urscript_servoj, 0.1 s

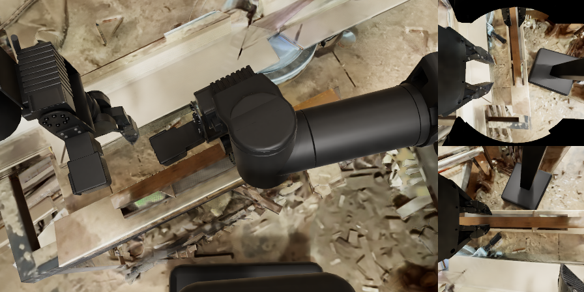R joints -92 -17 92 -119 -7 76 80, 366 36 143, 0 0 -100, 89 45 0, 28. L joints 58 111 65 -121 5 -21 -85, 353 247 208, 0 0 -100, -34 94 0, 57. Camera 157 14 846, 28 6 -96, 1 -100 -6
servoj([-1.6108, -0.3009, 1.6104, -2.0743, -0.1159, 1.3183, 1.3956]) # right
rq_move(189) # right
servoj([1.0206, 1.9306, 1.1340, -2.1126, 0.0855, -0.3747, -1.4824]) # left
rq_move(120) # left

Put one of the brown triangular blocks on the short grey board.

servoj([-1.5839, -0.3005, 1.6215, -2.0709, -0.1075, 1.3250, 1.3743]) # right
rq_move(134) # right
servoj([1.0128, 1.9054, 1.1321, -2.1021, 0.0831, -0.4043, -1.4958]) # left
rq_move(118) # left
